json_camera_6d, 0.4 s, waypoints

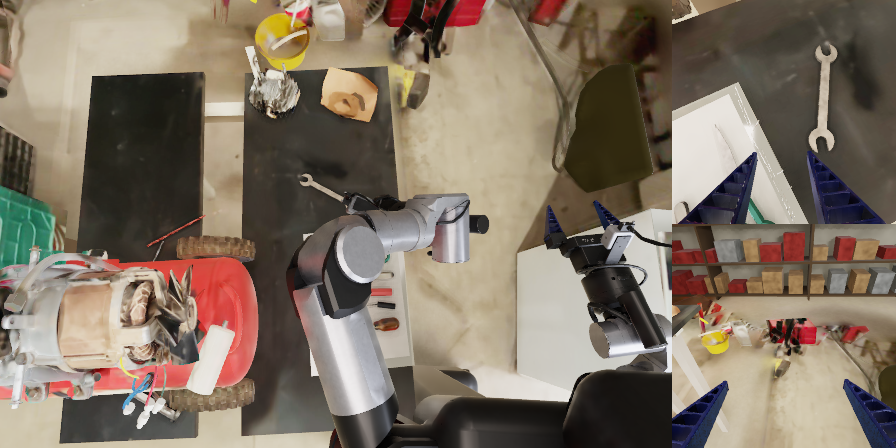R 518 -37 896, -11 -89 44, 99 -10 4, 103. L 43 -9 958, -60 -7 79, 36 -91 20, 47. Camera 1008, 0 -21 -98
{"right": {"position": [0.518, -0.037, 0.896], "rotation": [-0.010, -0.445, -0.895, 0.994, -0.104, 0.040], "gripper": 0.103}, "left": {"position": [0.043, -0.009, 0.958], "rotation": [-0.710, -0.407, -0.574, 0.361, -0.911, 0.199], "gripper": 0.047}}

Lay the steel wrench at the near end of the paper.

{"right": {"position": [0.518, -0.037, 0.896], "rotation": [-0.010, -0.445, -0.895, 0.994, -0.104, 0.040], "gripper": 0.103}, "left": {"position": [-0.005, -0.087, 0.983], "rotation": [-0.665, -0.502, -0.553, 0.486, -0.853, 0.189], "gripper": 0.048}}
